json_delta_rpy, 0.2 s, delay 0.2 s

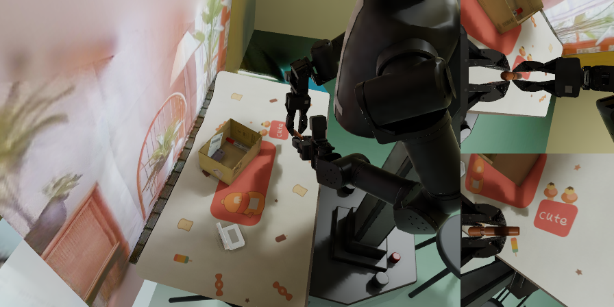R 166 -173 79, -13 31 -94, -93 -38 0, 20. L 148 -129 106, 32 -78 -54, -92 -39 1, 20. Camera 184 748 1093, 16 -59 -79, -97 -25 0

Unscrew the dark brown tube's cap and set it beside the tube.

{"right": {"position": {"x": 1.8, "y": -3.1, "z": -1.4}, "grip": 0.09}, "left": {"position": {"x": -1.7, "y": 4.1, "z": 2.2}, "grip": 0.09}}
